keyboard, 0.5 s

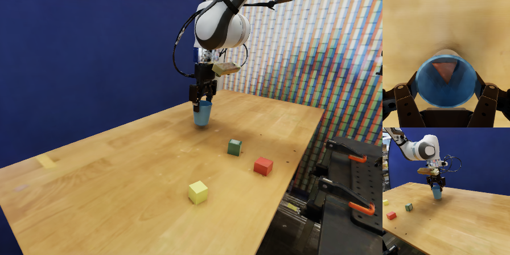R 50 251 708, -1 100 0, 61 1 79, 76. Camera 327, 1 42 91, 100 -3 0

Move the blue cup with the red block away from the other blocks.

> d94 r12 w73 e11 x39
